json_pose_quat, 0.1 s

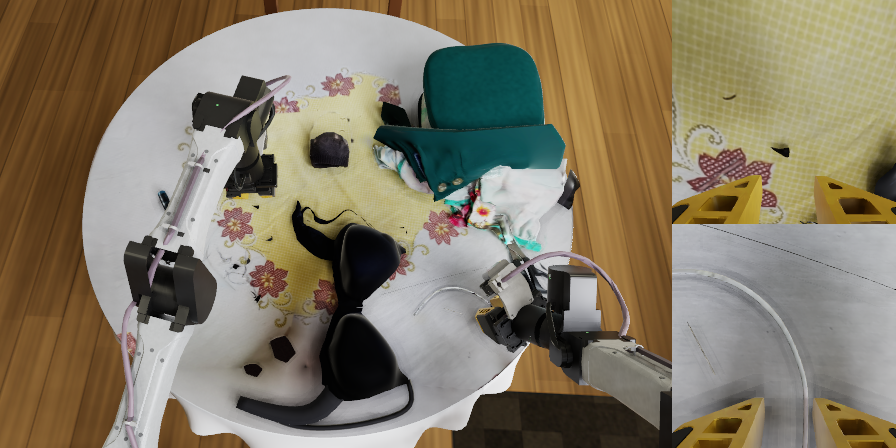R 327 -224 13, 47 42 -78, 66 -75 -1, 23. L 513 197 50, 7 -2 -100, 9 -100 3, 25. Camera 32 34 904, 45 1 -90, 5 -100 1
{"right": {"position": [0.327, -0.224, 0.013], "rotation": [0.121, -0.882, -0.332, -0.311], "gripper": 0.023}, "left": {"position": [0.513, 0.197, 0.050], "rotation": [0.011, 0.998, 0.043, 0.034], "gripper": 0.025}}

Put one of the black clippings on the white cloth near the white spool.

{"right": {"position": [0.323, -0.229, 0.030], "rotation": [0.117, -0.884, -0.329, -0.310], "gripper": 0.024}}
